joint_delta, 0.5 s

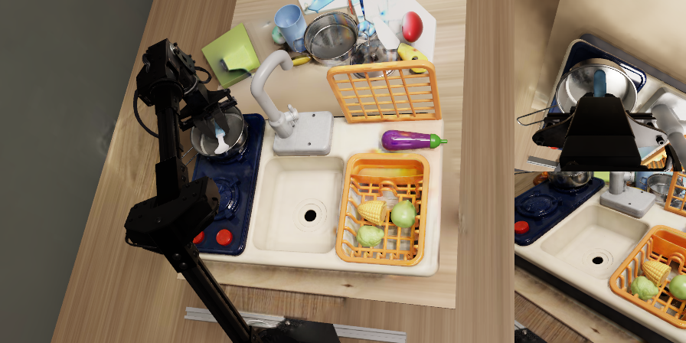R joints 23 32 -25 0 97 -5, 351 151 52, -20 -10 -98, 47 -88 0, 15. Camera 4 -250 700, 35 41 -84, 17 -91 -37

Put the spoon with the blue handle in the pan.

R504502506500488500485
